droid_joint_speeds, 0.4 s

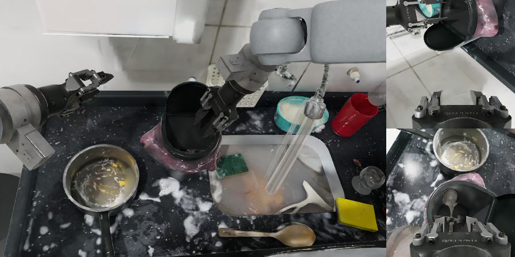R joints -129 -76 78 93 64 -15 -42, 441 43 206, -5 34 -94, 92 39 9, 39. L joints 116 -18 -79 -125 32 -28 29, 470 261 330, 68 -53 -50, -10 61 -79, 50. Camera 22 191 853, 54 -17 -83, -9 -99 14

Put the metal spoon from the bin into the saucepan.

[-0.27, -0.34, 0.06, -0.44, -0.23, 0.06, -0.38, 0.77, 0.00, 0.00, 0.00, 0.00, 0.00, 0.00, 0.00, 0.51]
